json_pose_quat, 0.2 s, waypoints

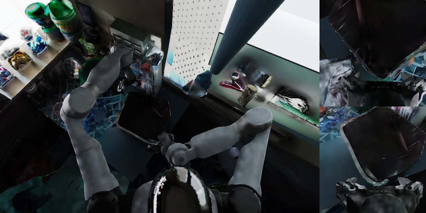R 318 64 156, 46 30 -83, 55 -83 0, 102. L 608 211 162, -9 -6 -99, -52 85 0, 102. Camera -3 34 1269, 42 1 -91, 0 -100 -1
{"right": {"position": [0.318, 0.064, 0.156], "rotation": [0.082, -0.917, -0.276, -0.277], "gripper": 0.102}, "left": {"position": [0.608, 0.211, 0.162], "rotation": [0.052, 0.270, -0.961, 0.017], "gripper": 0.102}}

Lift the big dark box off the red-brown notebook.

{"right": {"position": [0.317, 0.065, 0.143], "rotation": [0.073, -0.927, -0.244, -0.276]}, "left": {"position": [0.610, 0.212, 0.149], "rotation": [0.049, 0.274, -0.960, 0.018]}}
